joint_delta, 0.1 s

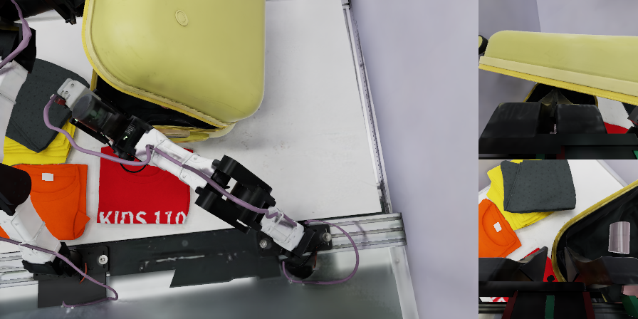R joints 53 124 100 -10 3 2, 360 171 121, 54 63 -56, 76 -65 0, 37. L joints -11 126 122 21 69 -17, 513 46 380, 17 -98 10, -99 -17 2, 0. Camera 66 -159 885, 20 -2 -98, -10 -100 0

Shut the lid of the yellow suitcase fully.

R499505472538491494499
